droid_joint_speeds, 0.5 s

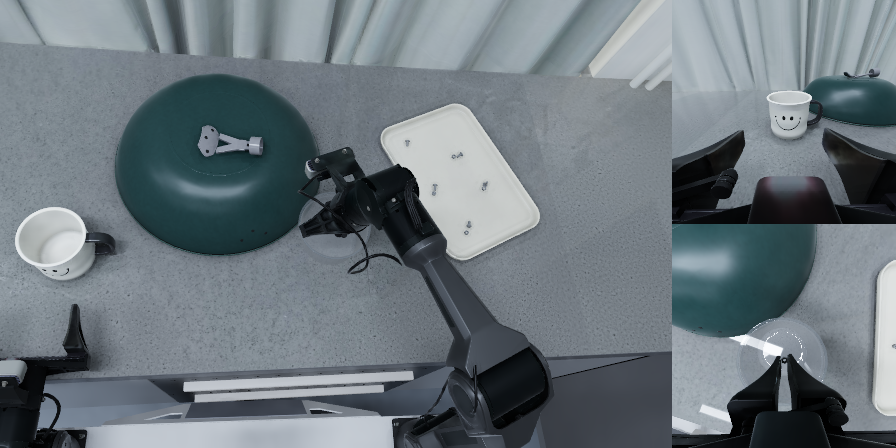R joints 24 93 -83 0 66 1, 339 -138 84, 26 11 -96, 40 -92 0, 7. L joints 2 -2 3 -4 10 4, 184 300 69, 99 3 -12, 3 -100 -2, 100. Camera -4 4 847, 40 -17 -90, -4 -99 16

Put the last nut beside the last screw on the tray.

[0.01, -0.02, -0.03, -0.02, 0.04, 0.01, 0.98, 0.00, 0.00, 0.00, 0.00, 0.00, 0.00, 0.00]
